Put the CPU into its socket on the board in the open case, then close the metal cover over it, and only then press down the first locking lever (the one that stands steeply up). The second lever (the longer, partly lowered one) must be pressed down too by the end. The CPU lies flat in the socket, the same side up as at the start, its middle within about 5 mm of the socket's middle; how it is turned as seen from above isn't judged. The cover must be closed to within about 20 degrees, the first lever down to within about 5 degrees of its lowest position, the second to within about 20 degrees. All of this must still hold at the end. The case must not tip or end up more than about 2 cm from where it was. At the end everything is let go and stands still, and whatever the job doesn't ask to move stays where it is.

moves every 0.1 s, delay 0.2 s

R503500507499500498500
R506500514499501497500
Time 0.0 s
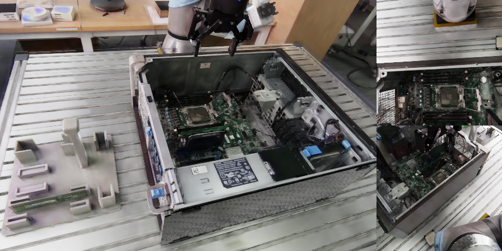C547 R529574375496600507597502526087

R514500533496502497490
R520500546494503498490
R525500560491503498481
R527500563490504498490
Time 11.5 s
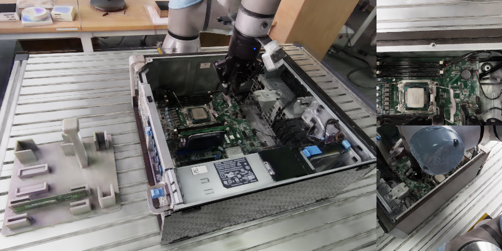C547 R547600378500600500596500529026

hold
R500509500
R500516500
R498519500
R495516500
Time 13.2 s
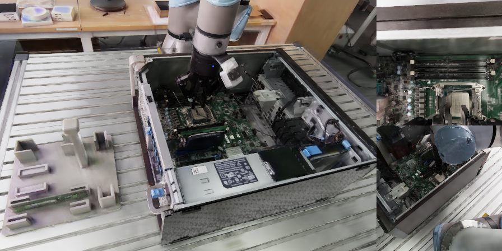C547 R524610371500600501596500530026

R467485499506500502500
R474489501505500501500
R487496501
R494498501
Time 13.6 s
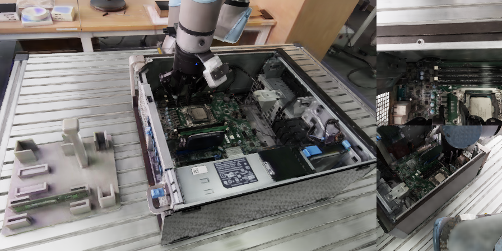C547 R513606370498600507595500530026

hold
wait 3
R498500508
R496501515
R497499520
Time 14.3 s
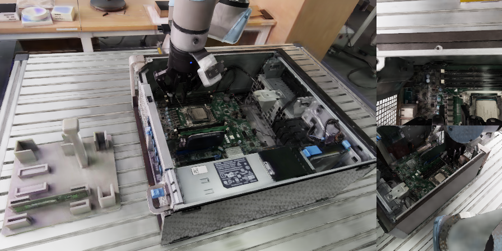C547 R511606372498600508596500530026

R500498520
R511494516
R521493511
R529495508
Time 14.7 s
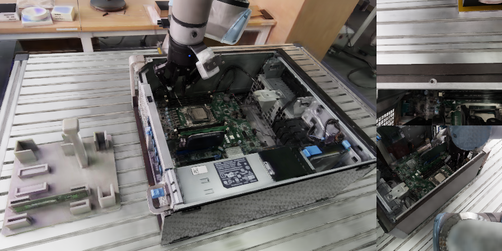C547 R511605378498600508596500530026

R530500509
R530507509500500501490
R528511509500500501490
R524517508500500500490
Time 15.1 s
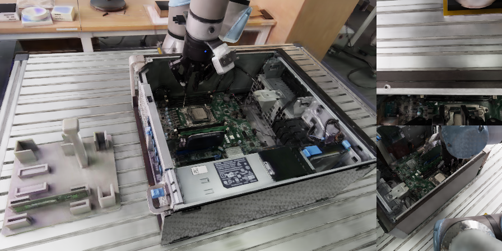C547 R523605382497600508596500530021

R521522507
R516525505
R513525504
R507519502
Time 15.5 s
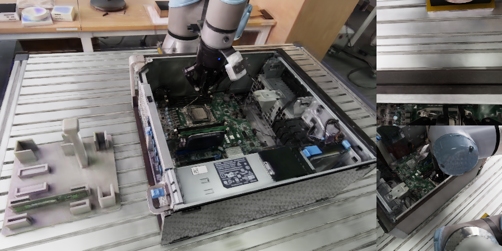C547 R530613384497600508596500530016

R504513501
R501508500
R501507501
R501504500
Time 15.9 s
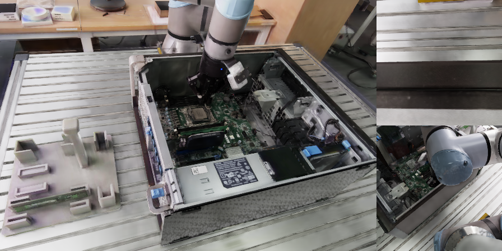C547 R532618385497600508596500530016

R501502500
hold
hold
R501491500
